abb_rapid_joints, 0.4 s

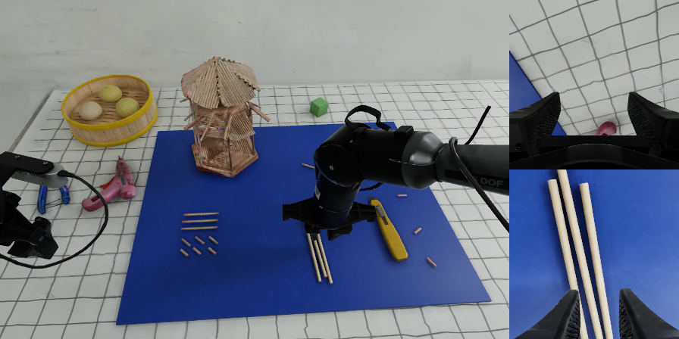R joints 38 112 -78 -5 56 47, 309 -66 46, 8 -3 -100, -6 -100 2, 21. L joints 23 87 -58 -8 60 46, 269 396 107, 11 -5 -99, 31 95 -2, 70. Camera 27 60 535, 66 -2 -75, -3 -100 0
T_ROB_R: MoveAbsJ [38.1,112.4,-77.6,-5.4,56.1,47.3], vmax, fine, tool0;
T_ROB_R: g_MoveTo 21.4;
T_ROB_L: MoveAbsJ [23.2,87.1,-58.0,-7.8,60.3,46.4], vmax, fine, tool0;
T_ROB_L: g_MoveTo 69.8;

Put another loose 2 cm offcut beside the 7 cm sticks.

T_ROB_R: MoveAbsJ [27.4,107.9,-70.7,-4.0,55.3,55.9], vmax, fine, tool0;
T_ROB_R: g_MoveTo 22.0;
T_ROB_L: g_MoveTo 69.6;
